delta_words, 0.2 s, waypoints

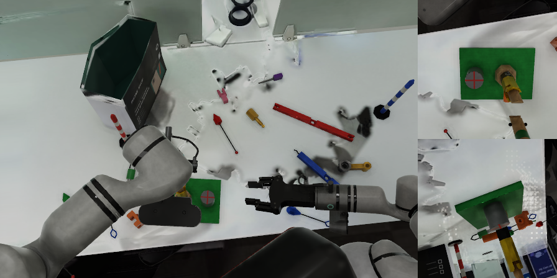R 102 858 198, -95 29 12, -20 -29 -94, 39. L -65 779 237, 2 97 25, -100 0 5, 11. Camera 1017, 0 93 36, 100 0 0

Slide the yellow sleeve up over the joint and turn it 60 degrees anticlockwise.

R left 8 down 6 away 5 tipnear 9 cw 3 tipleft 3 open 1 L tipaway 0 close 11
